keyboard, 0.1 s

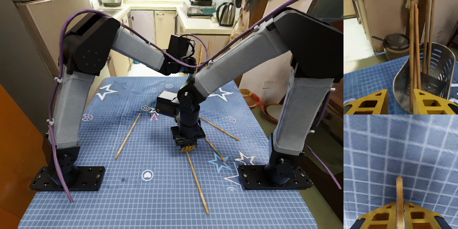R 54 465 352, 0 100 0, 98 0 20, 3. L 81 299 707, 39 32 86, 92 -4 -40, 20. Camera 478, 0 66 76, 100 0 0

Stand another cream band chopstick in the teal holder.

R> d3 r13 w3 i1 x3 L> a10 f6 s6 k3 j1
